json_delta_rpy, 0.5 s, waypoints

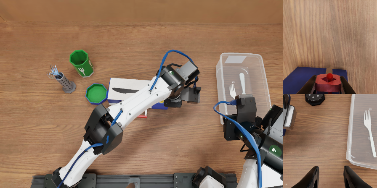R 209 -318 213, 57 5 -82, 9 -100 0, 30. L 321 -162 80, 7 -19 -98, -99 10 -9, 26. Camera 53 -32 861, 35 1 -94, -1 -100 -1

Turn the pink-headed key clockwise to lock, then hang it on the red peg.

{"right": {"position": {"x": 0.1, "y": 0.0, "z": -0.1}, "rotation": {"roll": 0.0, "pitch": 0.0, "yaw": 0.1}}, "left": {"position": {"x": 3.7, "y": -3.8, "z": 1.2}, "rotation": {"roll": -0.2, "pitch": -1.1, "yaw": 0.3}, "grip": 0.21}}
